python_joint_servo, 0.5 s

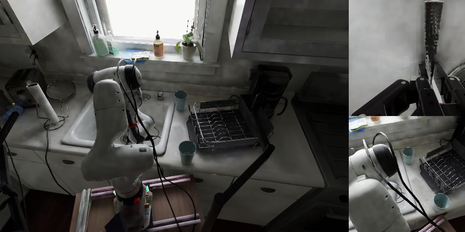R joints 3 47 -16 -132 -57 195 52, 464 -31 12, 16 -1 -99, 2 100 -1, 16. Camera -383 -137 1094, 69 -12 -72, -17 -98 0
arm.servo_j([0.053, 0.827, -0.283, -2.310, -1.000, 3.407, 0.914])
arm.gripper.move(0.016)

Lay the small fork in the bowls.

arm.servo_j([-0.057, 0.627, -0.191, -2.440, -1.036, 3.303, 0.878])
arm.gripper.move(0.000)
